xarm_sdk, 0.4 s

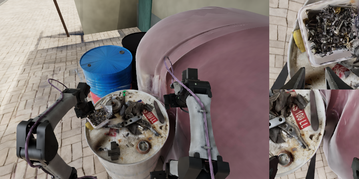R 272 -289 298, 44 3 -90, 2 -100 -2, 90. L 341 201 150, 19 2 -98, 43 -90 7, 26. Camera -128 -63 834, 70 -4 -72, -7 -100 -2
right.set_servo_cartesian([272.4, -289.0, 298.0, -178.7, -26.3, 0.4])
right.set_gripper_position(850)
left.set_servo_cartesian([340.7, 200.7, 150.0, 175.9, -10.3, 26.3])
left.set_gripper_position(243)

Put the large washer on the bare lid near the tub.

left.set_servo_cartesian([358.4, 174.3, 99.2, 176.2, -4.0, 37.3])
left.set_gripper_position(230)
